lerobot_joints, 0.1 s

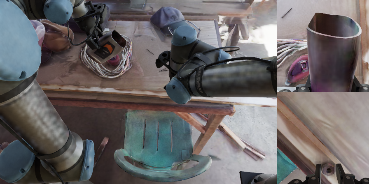R joints -36 -105 -120 -47 91 5, 388 -72 44, 0 0 -100, 75 -66 0, 28. L joints -81 -97 -108 -66 75 98, 521 262 174, 0 -28 -96, -100 -1 0, 57. Camera -111 -5 764, 56 11 -82, 11 -99 -6
{"right_j1.pos": -35.8, "right_j2.pos": -104.5, "right_j3.pos": -120.0, "right_j4.pos": -46.8, "right_j5.pos": 91.1, "right_j6.pos": 5.2, "right_grip.pos": 32, "left_j1.pos": -81.3, "left_j2.pos": -96.6, "left_j3.pos": -108.3, "left_j4.pos": -66.4, "left_j5.pos": 75.5, "left_j6.pos": 98.0, "left_grip.pos": 65}

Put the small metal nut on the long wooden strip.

{"right_j1.pos": -35.7, "right_j2.pos": -103.3, "right_j3.pos": -119.4, "right_j4.pos": -48.8, "right_j5.pos": 90.9, "right_j6.pos": 5.1, "right_grip.pos": 41, "left_j1.pos": -81.3, "left_j2.pos": -96.6, "left_j3.pos": -108.3, "left_j4.pos": -66.4, "left_j5.pos": 75.5, "left_j6.pos": 98.0, "left_grip.pos": 19}
